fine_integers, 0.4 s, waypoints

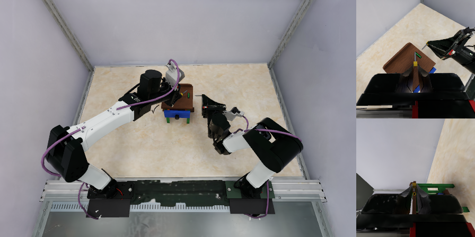R 380 -124 177, 100 -5 0, 0 0 -100, 10. L 364 -6 223, 59 -69 -43, -76 -65 0, 10. Camera -108 -19 862, 48 3 -88, 0 -100 -3
37998,-12445,17656,-11907,12448,-12452,1030,36449,-603,22328,21175,-9787,13444,1011

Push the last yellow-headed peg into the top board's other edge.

37997,-12441,17641,-11985,12410,-12418,0,36449,-803,22528,21107,-9861,13530,0
